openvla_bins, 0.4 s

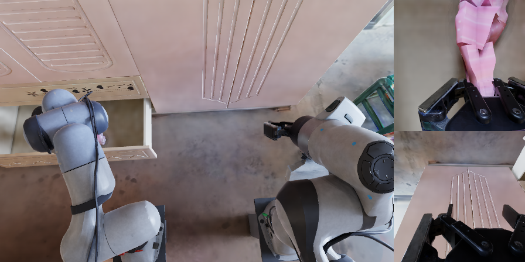R 238 -21 678, -4 -21 98, -100 8 -2, 88. L -626 33 1343, 2 30 95, 7 95 -30, 29. Camera 1445, -1 -31 -95

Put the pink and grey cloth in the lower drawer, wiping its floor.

128 128 128 128 128 128 254 175 124 131 127 125 128 0
